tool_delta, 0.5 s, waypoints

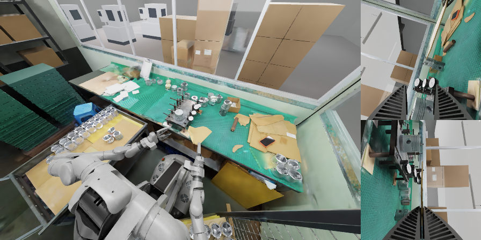R 143 764 401, 17 2 99, 1 -100 1, 3. L -101 755 523, 84 0 54, 16 96 -24, 50. Camera 1157, 0 76 65, 100 0 0

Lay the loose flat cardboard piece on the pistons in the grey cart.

R521512505498505499497 L594527548496529532499
